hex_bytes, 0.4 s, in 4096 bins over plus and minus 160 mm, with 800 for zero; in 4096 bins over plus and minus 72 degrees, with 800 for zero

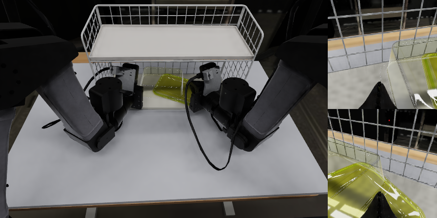R 95 415 437, -47 18 86, 88 0 48, 0. L -82 422 447, 24 20 95, 97 1 -25, 0. Camera 464, 2 78 63, 100 -2 0

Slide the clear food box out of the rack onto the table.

8018017FD800803801FF78047FF804800800800FF8
